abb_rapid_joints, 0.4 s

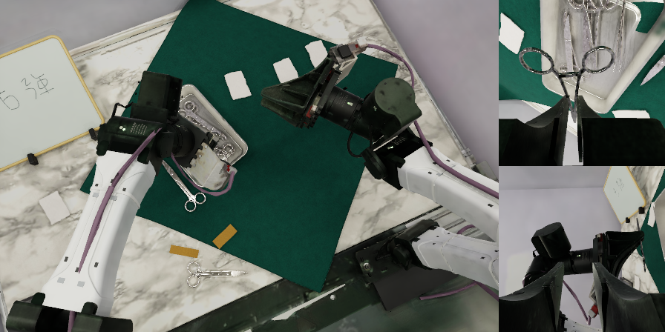R joints 8 78 33 44 -30 90, 365 -137 248, 79 62 -1, -1 -1 -100, 34. L joints -34 120 106 -58 14 116, 410 23 121, 13 -37 -92, -46 80 -38, 11. Camera 155 -2 774, 21 -9 -97, -40 -91 0
T_ROB_R: MoveAbsJ [8.3,77.5,33.3,43.9,-29.9,89.7], vmax, fine, tool0;
T_ROB_R: g_MoveTo 33.9;
T_ROB_L: MoveAbsJ [-34.4,119.6,106.1,-57.6,13.6,115.5], vmax, fine, tool0;
T_ROB_L: g_MoveTo 11.2;

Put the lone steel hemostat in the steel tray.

T_ROB_R: MoveAbsJ [8.1,77.3,33.3,43.4,-29.5,89.8], vmax, fine, tool0;
T_ROB_R: g_MoveTo 34.4;
T_ROB_L: MoveAbsJ [-36.7,142.1,138.6,-84.3,0.3,109.3], vmax, fine, tool0;
T_ROB_L: g_MoveTo 0.0;
